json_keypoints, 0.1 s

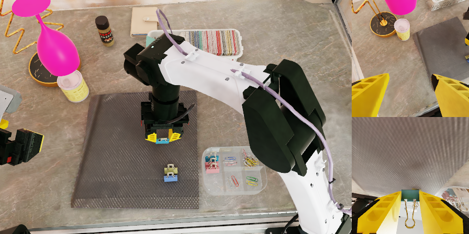R 249 14 64, -31 11 -95, 4 -99 -12, 31. L 235 304 166, 52 -25 -82, -42 -91 1, 80. Camera -21 -11 703, 45 -1 -89, -5 -100 -1
{"right": {"points": [285.7, 0.7, 177.9, 248.1, 38.9, 67.5, 249.9, -11.8, 61.2]}, "left": {"points": [172.5, 333.5, 263.9, 213.8, 258.7, 166.1, 255.7, 349.1, 165.4]}}

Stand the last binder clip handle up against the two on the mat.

{"right": {"points": [267.4, -1.4, 160.4, 217.9, 22.1, 51.2, 216.8, -23.3, 51.4]}, "left": {"points": [172.5, 333.6, 263.8, 213.7, 258.7, 165.9, 255.6, 349.2, 165.1]}}
